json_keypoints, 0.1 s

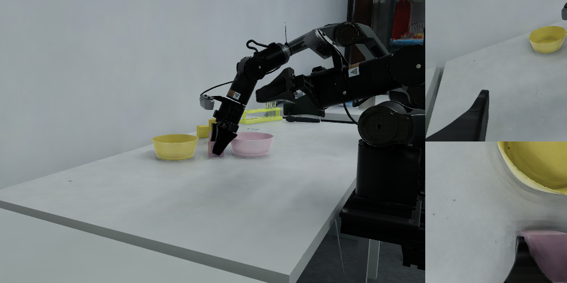R 415 86 20, 30 26 -92, 66 -75 0, 33. L 180 290 171, 96 -4 -28, -13 -94 -30, 100. Camera -63 967 245, 47 -86 -20, -88 -48 0
{"right": {"points": [379.4, 54.3, 130.2, 398.0, 105.8, 20.3, 432.8, 66.5, 20.3]}, "left": {"points": [64.8, 295.5, 204.9, 172.1, 233.7, 153.3, 187.8, 346.8, 189.7]}}

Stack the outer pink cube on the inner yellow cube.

{"right": {"points": [379.5, 52.2, 135.7, 408.3, 90.9, 25.4, 421.5, 75.9, 25.4]}, "left": {"points": [64.8, 295.4, 205.0, 172.1, 233.7, 153.4, 187.8, 346.7, 189.8]}}
